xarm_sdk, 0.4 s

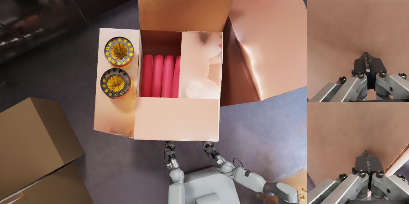R 467 -56 416, 86 34 -37, 46 -83 31, 0. L 535 206 424, 92 -1 -38, 16 -90 40, 0. Camera 723 268 1794, 8 -2 -100, -24 -97 0
right.set_servo_cartesian([466.9, -56.5, 416.0, 140.1, -60.9, 65.1])
right.set_gripper_position(0)
left.set_servo_cartesian([534.7, 206.0, 423.7, 133.7, -56.4, 50.9])
left.set_gripper_position(0)

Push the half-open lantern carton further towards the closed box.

right.set_servo_cartesian([458.5, -51.4, 412.7, 140.5, -61.0, 65.1])
left.set_servo_cartesian([523.8, 211.6, 412.2, 134.0, -56.3, 50.9])
